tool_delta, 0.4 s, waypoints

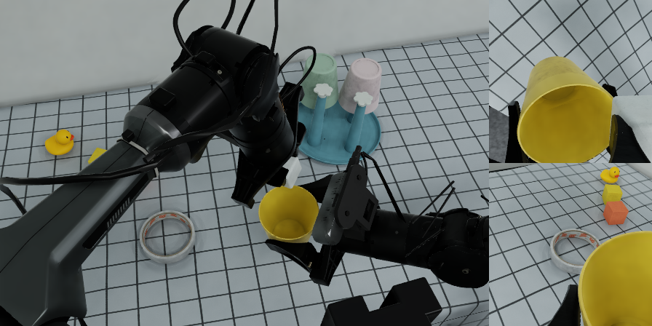R 55 552 322, -83 40 40, 38 -13 92, 72. L 44 479 354, 26 93 26, 42 -35 84, 27. Camera 730, 0 80 60, 100 0 0

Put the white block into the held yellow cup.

R500500500500500500493 L488478490501500497494
